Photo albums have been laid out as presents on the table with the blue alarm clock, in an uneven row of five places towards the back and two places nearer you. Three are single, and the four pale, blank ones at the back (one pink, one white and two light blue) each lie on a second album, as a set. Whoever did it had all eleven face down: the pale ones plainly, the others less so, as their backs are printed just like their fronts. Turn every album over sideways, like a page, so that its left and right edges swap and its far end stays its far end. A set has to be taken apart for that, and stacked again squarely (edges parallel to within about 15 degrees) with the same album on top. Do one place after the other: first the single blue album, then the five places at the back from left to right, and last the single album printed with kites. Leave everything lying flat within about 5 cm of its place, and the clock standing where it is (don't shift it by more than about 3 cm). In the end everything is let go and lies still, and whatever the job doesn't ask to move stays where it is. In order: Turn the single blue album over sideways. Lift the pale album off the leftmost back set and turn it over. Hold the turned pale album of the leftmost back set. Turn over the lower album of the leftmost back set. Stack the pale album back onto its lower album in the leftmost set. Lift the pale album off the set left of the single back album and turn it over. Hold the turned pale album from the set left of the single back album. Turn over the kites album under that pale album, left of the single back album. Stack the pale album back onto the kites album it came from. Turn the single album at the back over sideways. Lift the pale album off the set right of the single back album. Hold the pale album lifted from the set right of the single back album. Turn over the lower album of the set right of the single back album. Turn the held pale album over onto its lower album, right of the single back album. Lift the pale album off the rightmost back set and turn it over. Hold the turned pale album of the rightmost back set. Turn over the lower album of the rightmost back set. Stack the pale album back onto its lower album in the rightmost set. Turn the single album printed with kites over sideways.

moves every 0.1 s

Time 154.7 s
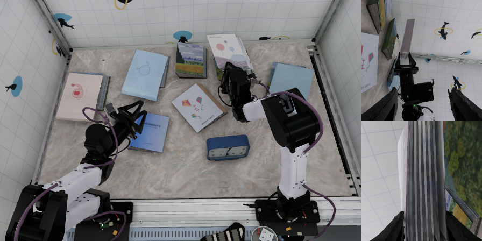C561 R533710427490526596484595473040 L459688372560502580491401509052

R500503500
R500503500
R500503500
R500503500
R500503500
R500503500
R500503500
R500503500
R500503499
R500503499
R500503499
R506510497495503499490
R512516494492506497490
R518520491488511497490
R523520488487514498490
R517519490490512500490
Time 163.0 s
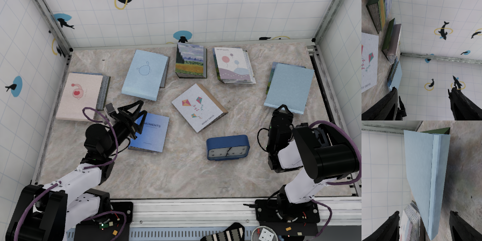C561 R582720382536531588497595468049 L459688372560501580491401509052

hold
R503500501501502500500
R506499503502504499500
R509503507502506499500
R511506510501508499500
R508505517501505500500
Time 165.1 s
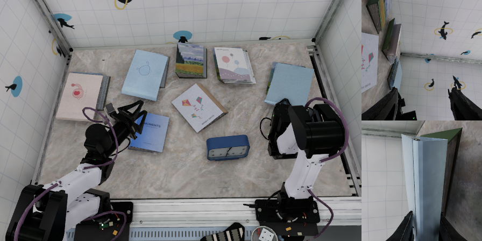C561 R587723394539529587496595470021 L459688372560501580491401509052

R501489498494500497486
R502489498493500497487
R502480501497501498482
R502469505502501499483
R502473507503501499483
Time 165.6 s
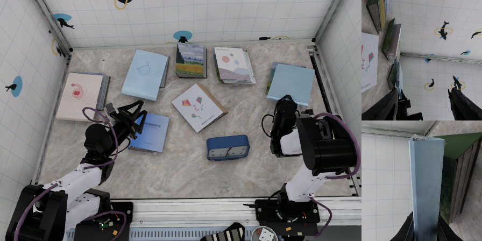C561 R587715393539528588498595470017 L459688372560501580491401509052

R501477508504501499490
R501484508503501499490
R501483509504501499490
R501483509504501499490
R501483509504501499490
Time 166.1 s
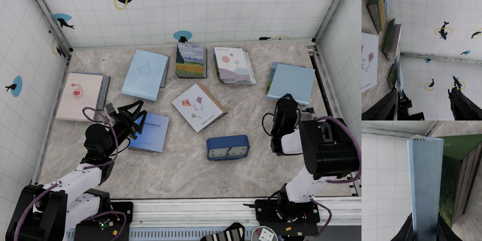C561 R587714394539529588499595469017 L459688372560501580491401509052

R501484507505501500490
R501485505505501500490
R501487503505501500490
R501490502504501500490
R501493501503501500490
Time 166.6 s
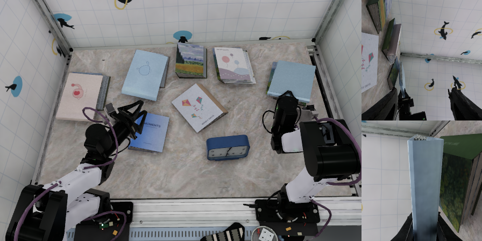C561 R587712395539527588499596471017 L459688372560501580491401509052

R501495501
R501495501
R501495501
R501496501
R501496500
R500496501
R500497500
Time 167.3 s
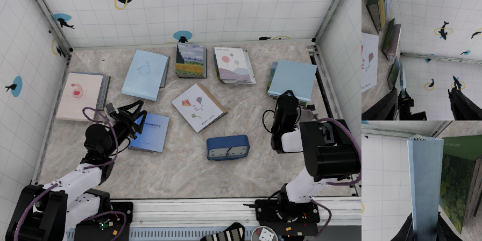C561 R588711395540526588499596472017 L459688372560501580491401509052

R500498500
hold
hold
hold
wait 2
R491489502503495495490 L504501497499502502500
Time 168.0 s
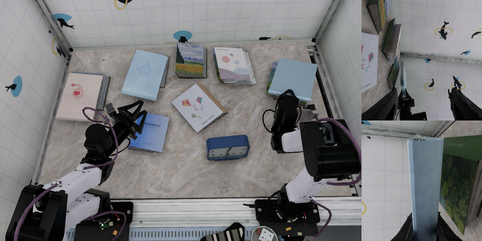C561 R588710396540525588499596473017 L459688372560501580491401509052

R482477504507490490490 L508503493499505503500
R464466502507482475490 L517501485501509505514
R448461499506474461490 L526500479502513507514
R436462494504472448490 L528498477503514507527
R434465490503473440490 L525497479504513507521
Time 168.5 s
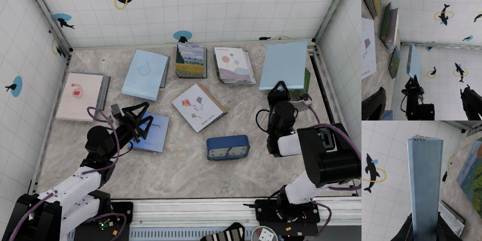C561 R575696396526504596538591486017 L465686366569501573495400505080

R433470488505476434490 L517499487503509505516
R433472487507477432490 L512499492502506504506
R435480486508479430490 L507496497503503503500
R435486485508480429490 L504493500503501501500
R437499483507479428490 L504486508506498499500
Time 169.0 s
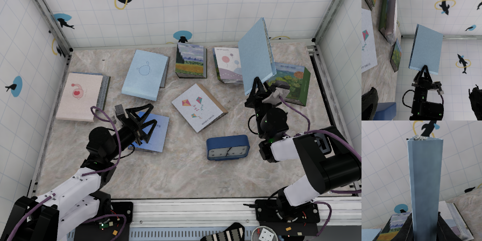C561 R553685393496486599593537509017 L468686364572501569498400503090

R437511482505478426490 L505479515509495498500
R439518479506477425490 L514479523508495498500
R440525477507476425490 L521481528508495498500
R442526476512475425490 L526485530506496498500
R443525475516474427490 L527488531505497498500
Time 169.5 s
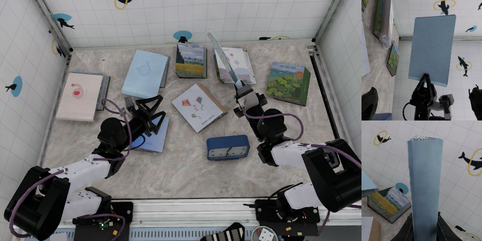C561 R536682387463488592583452528017 L477685372571500570498400502090

R443521475523474429490 L524488529505497498500
R444515475528472432490 L523489527505497498500
R453508480530476440490 L522491524504497499500
R462505485530481447490 L523493524503498499500
R472504489524487461490 L524494525503498499500
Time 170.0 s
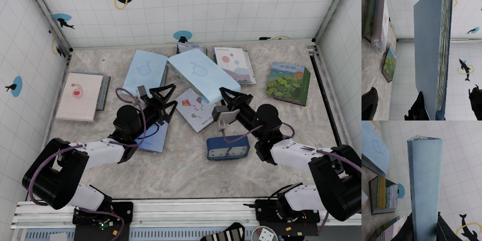C561 R521682381438496578522403513017 L486684382571499570498400501090

R479505492518490471490 L524496525503498500500
R485506494509492482490 L526503519500501501500
R488506495504493489490 L527508514498504503500
R489506495500493494490 L519509509498503503500
R489506494498493496490 L513511505498503503500
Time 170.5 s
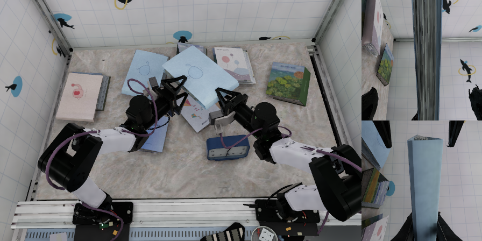C561 R519682381435498576503400500017 L495683388572499569498400501090

R490506494497493497490 L507512501498502503471
R490506495497494498490 L506511501498501503471
R491504495498495499490 L506509501498501503485
R494503496498496499490 L506509501498501503500
R497502498 L505509501498501502500
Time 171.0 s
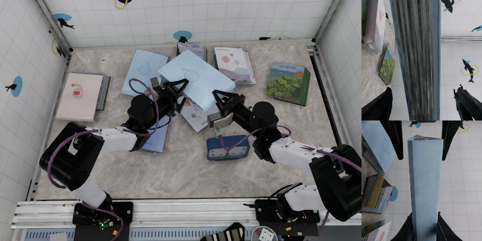C561 R517683379431500573501400501017 L495684388573500569499400502062

L503507500
L501504500
hold
R501499501
R501498501
R501499501
R501499501
R501499501
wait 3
R501499500 L500499500500500500492
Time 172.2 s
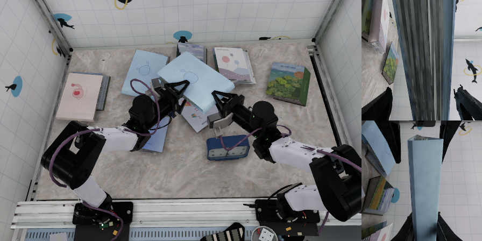C561 R516684379430502572500400503017 L496686388573502568500400503061

L500498500500500500492
L500498500500500500479
L500499500500500500483
L500499499500500500474
L500498499500500500482
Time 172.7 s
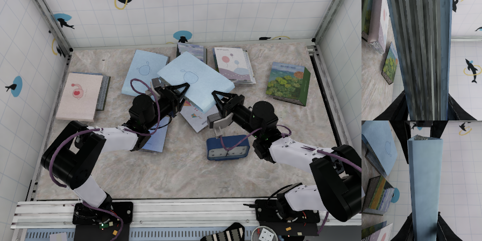C561 R516684379430502572500400503017 L496686389573502568500400503026

R501500499 L500499499500500500470
R501497499 L499501499500500500478
R500497499501500501514 L499501499500500501481
R500498498 L499501499500500501481
R503500495500499501521 L499501499500500501481
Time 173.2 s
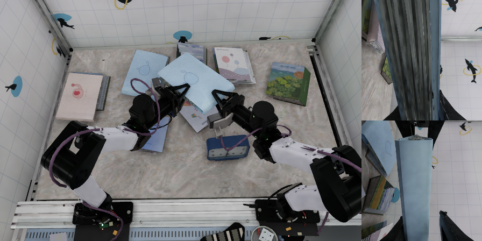C561 R516683379430502572500400503032 L496686389573502568500400503019

R506504492499499500510
R514510482496499499514
R522517473494499498509
R535528473488503496505 L497503503
R543537478482508496500 L492503508500495501490
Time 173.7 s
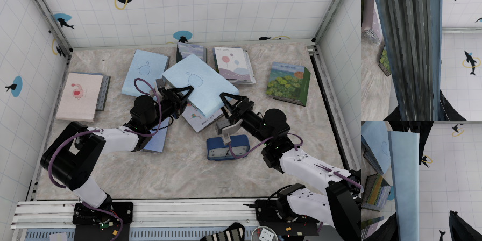C561 R524680371431499572501400500048 L500685385577501563499400503019

R558545497474521496500 L490504509500494501490
R571553511467532498500 L490503509500494501490
R576566523460538501493 L495497504501498499490
R577573528456541504493 L503490497503502496490
R575565528464540506492 L506489495504503496490
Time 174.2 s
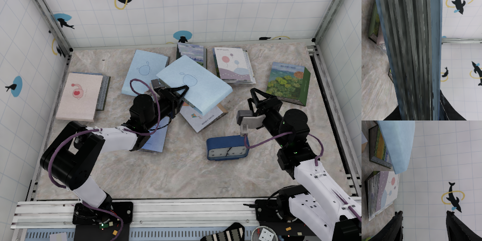C561 R549681377461509592510401513042 L495689389572507569504400506019

R575557528472540506500 L506489495503503496490
R574554527482538502494 L506489496503503496490
R573546526491537499500 L504490497503503496490
R572544523496535492500 L504492497502502497490
R571546520498534487500 L503495497501502498490
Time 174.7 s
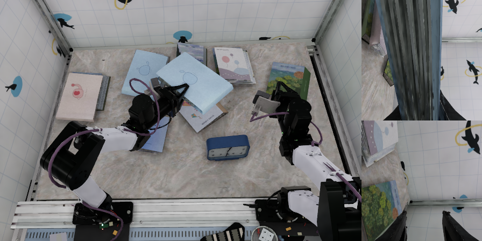C561 R574690390503515599517402514035 L495686389572503569501400503019

R563559516494529483495 L503499498
R555567514491524482495 L503501498
R540574509486516485495 L502501499
R530576505483510489500 L502502499
R519565500483506493500 L501502499
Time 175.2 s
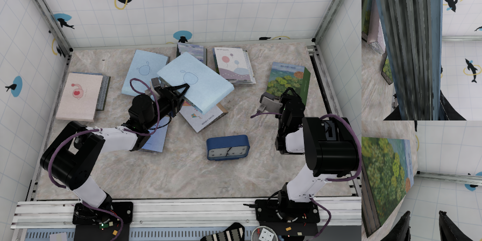C561 R589712397527521594504402520028 L496685388573502568501400503019

R514556498484504496500
R510541495487504498500
R508535492487503499500
R507533490487503499500
R507533489487503499500
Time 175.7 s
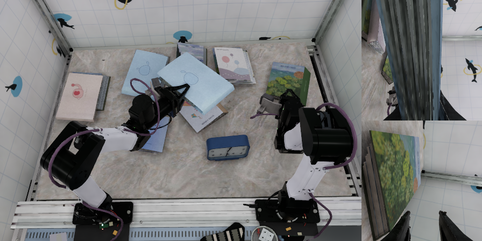C561 R590716399527522594502402522028 L496685388573502568501400503019

R507534489487503499500
R507533489487503499500
R506532490488503500500
R504528490489503500500
R503522491491502500500
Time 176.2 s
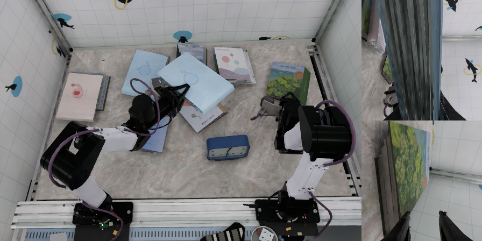C561 R592720398530527592502404528028 L496685388573502568501400503019

R501516493493501500500
R500511495495500500500
R500508496497500500500
R500505497
R500503497
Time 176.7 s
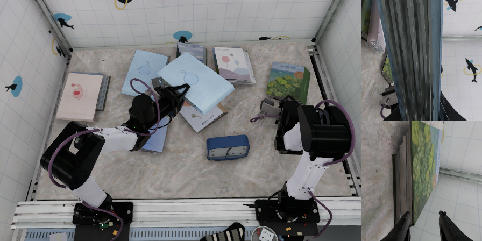C561 R592724396531532590502405533028 L496686388573502568501400503019

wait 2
R500498501
R499498501
R499498501
R500498501
R500498501
R499498501
R499498501
R500498501
R499498504502498501500
R498498506502497501500
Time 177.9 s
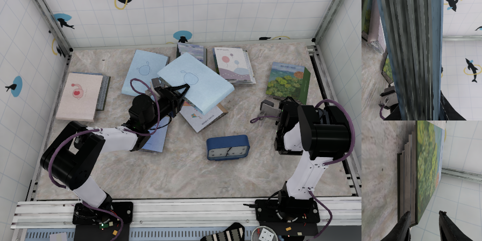C561 R593725396531533589502406534028 L496686388573502568501400503019

R498501511502496502500
R497503516503494502500
R500503520503494502500
R501500524504495501500
R500496525505495501500
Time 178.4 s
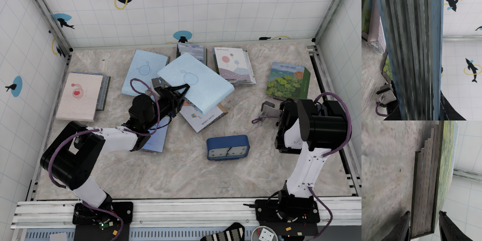C561 R595731398531536588503407537028 L496686388573502568501400503019

R499496524504495501500
R499497521503495501500
R499498518502496501500
R497497513502496501500
R496497509502496501500
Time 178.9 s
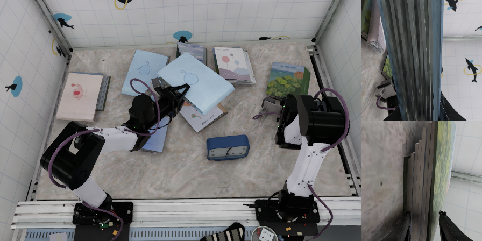C561 R596731403530534589502406535028 L496686388573502568501400503019

R499492506503499500481
R503488505505501499481
R503481505507501498481
R502479504507500498491
R503477504505500497500
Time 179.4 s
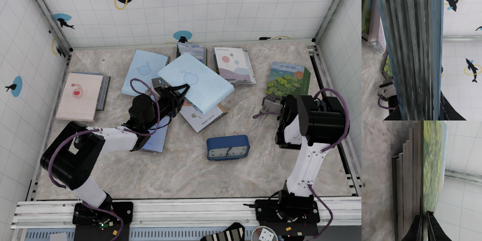C561 R596728404530530590502405531005 L496686388573503568501400503019

R503473504505500497500
R503461505507500497500
R503452506508500497496
R503463504506500498500
R503477503503500498500
